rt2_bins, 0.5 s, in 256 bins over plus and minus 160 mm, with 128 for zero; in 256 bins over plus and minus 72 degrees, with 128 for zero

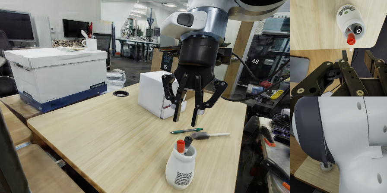R 379 303 181, -11 34 -94, -99 2 12, 34. Camera 323 600 345, 44 -81 -39, -85 -51 10

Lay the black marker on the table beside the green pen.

0 127 130 130 130 127 129 154
